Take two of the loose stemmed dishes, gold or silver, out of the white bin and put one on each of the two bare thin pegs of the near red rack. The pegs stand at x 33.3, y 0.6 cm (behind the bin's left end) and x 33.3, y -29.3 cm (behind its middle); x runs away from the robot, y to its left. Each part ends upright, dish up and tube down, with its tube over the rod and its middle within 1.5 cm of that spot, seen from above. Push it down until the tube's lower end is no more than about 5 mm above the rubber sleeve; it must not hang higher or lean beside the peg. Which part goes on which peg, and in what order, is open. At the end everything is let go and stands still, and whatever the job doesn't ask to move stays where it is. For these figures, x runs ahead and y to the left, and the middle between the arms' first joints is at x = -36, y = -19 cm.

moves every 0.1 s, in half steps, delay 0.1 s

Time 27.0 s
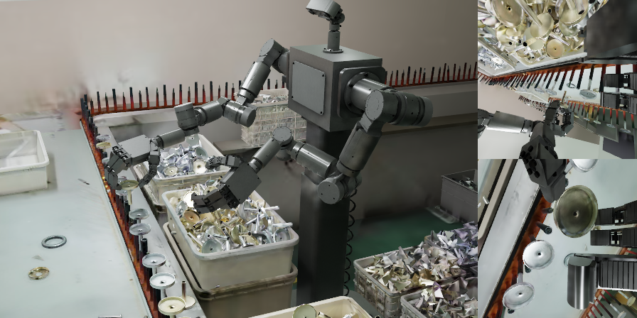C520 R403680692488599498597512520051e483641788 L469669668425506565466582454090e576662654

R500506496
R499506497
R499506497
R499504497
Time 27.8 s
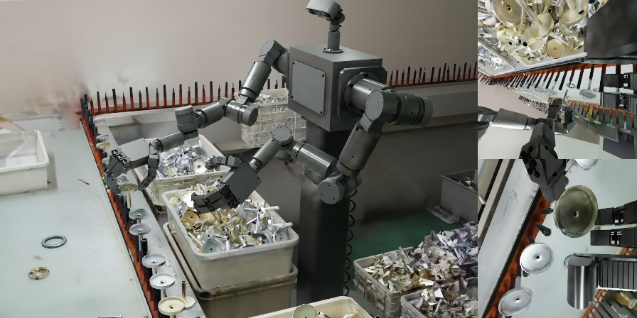C520 R403682691488599498597512520051e485640785 L469669668425506565466582454090e576662654

R501502498
R501504498
R500506500
R500504500
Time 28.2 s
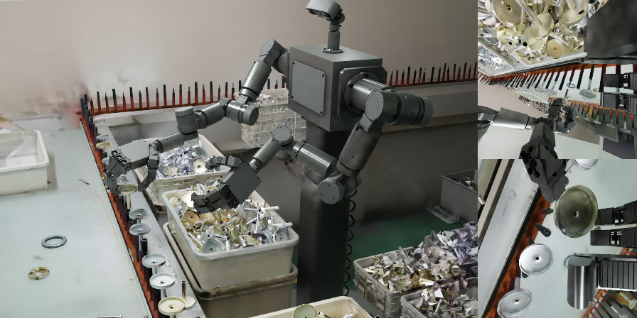C520 R403683691487599498597513520051e486640784 L469669668425506565466582454090e576662654

R500504500
R500506500
R500504500
hold
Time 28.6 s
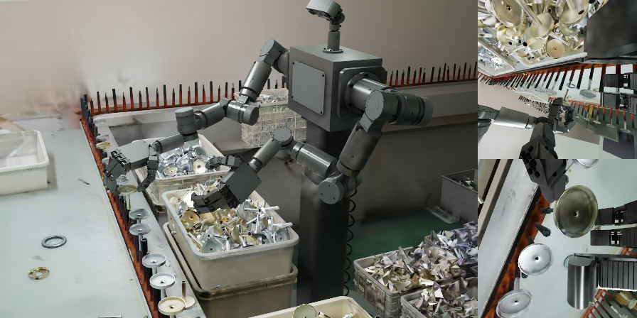C520 R402683691487599498597513520051e486640783 L469669668425506565466582454090e576662654

hold
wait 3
R503502499
R505502498
R505502498
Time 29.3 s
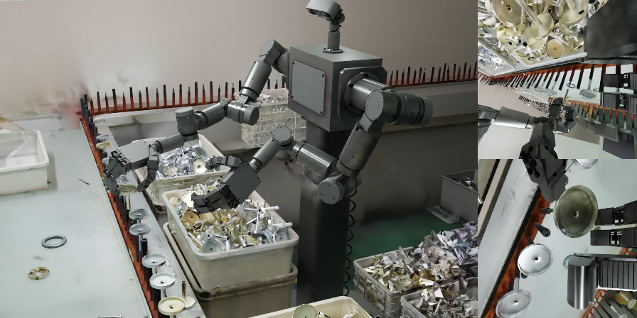C520 R403684691487599498597513520051e486640783 L469669668425506565466582454090e576662654

R503504499
R500506500
R500506500
R502506501
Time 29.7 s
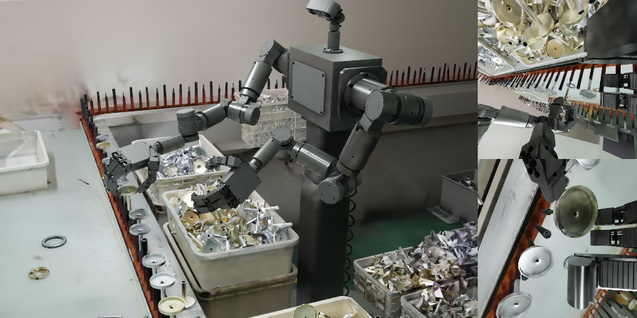C520 R403684690487599498597513520051e487641783 L469669668425506565466582454090e576662654

R502504501
R500504500
R498504499
R500504500
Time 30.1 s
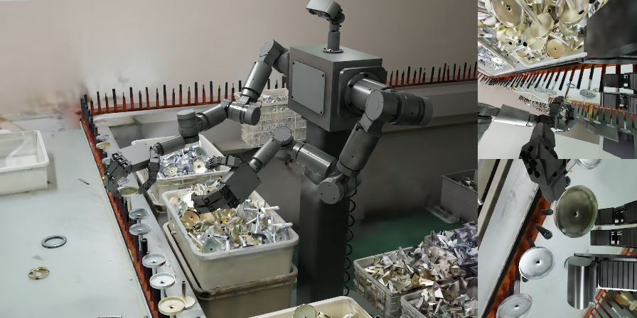C520 R403686690487599498597513520051e488641782 L469669668425506565466582454090e576662654

R500504500
R500506500
R500506500
R500504500
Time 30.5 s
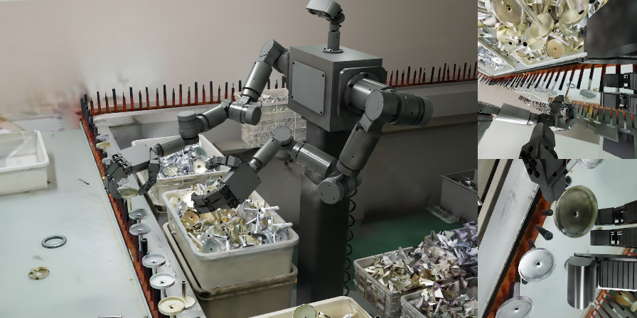C520 R403686690487599497597513520051e488641782 L469669668425506565466582454090e576662654

R500504500
hold
hold
hold
